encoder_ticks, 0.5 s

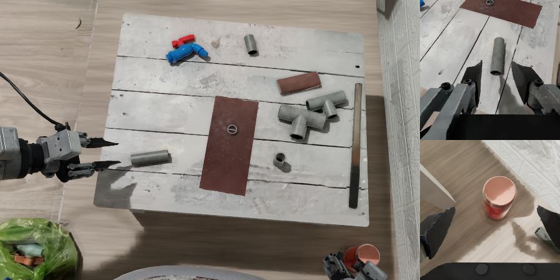R joints -104 74 20 113 43 -9 46, 222 -323 151, 52 -36 -78, -58 -81 -1, 92. L joints 126 18 -45 -105 -58 -21 19, 366 210 338, 30 -72 -62, -93 -36 -3, 35. Camera 129 -3 1239, 30 3 -95, 11 -99 0
870,2886,2275,3328,2536,1944,2569,92,3483,2257,1535,849,1393,1815,2270,35

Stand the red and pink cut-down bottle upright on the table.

917,2877,2269,3300,2614,1931,2619,92,3537,2317,1506,910,1370,1765,2317,35
